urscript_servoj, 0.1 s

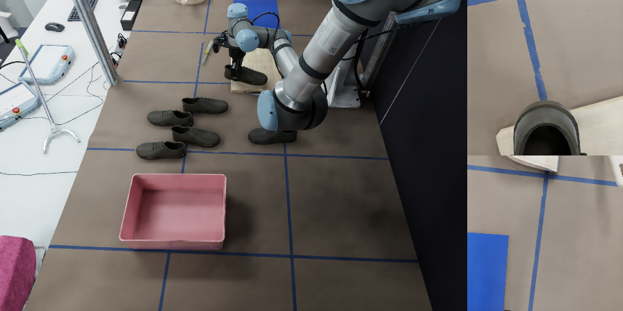R joints 90 -105 102 -85 133 -3, 391 -834 201, 2 -2 -100, 10 -100 2, 88. L joints -26 -141 -82 -90 -107 -59, 410 -1 59, 0 1 -100, -22 -98 -1, 61. Camera 382 1123 1031, 2 -57 -82, -100 -3 -1
servoj([1.5679, -1.8293, 1.7865, -1.4769, 2.3215, -0.0546]) # right
rq_move(0) # right
servoj([-0.4524, -2.4601, -1.4296, -1.5760, -1.8735, -1.0334]) # left
rq_move(77) # left

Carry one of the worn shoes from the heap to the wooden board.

servoj([-0.3766, -2.5052, -1.3960, -1.5877, -1.8250, -1.3181]) # left
rq_move(193) # left
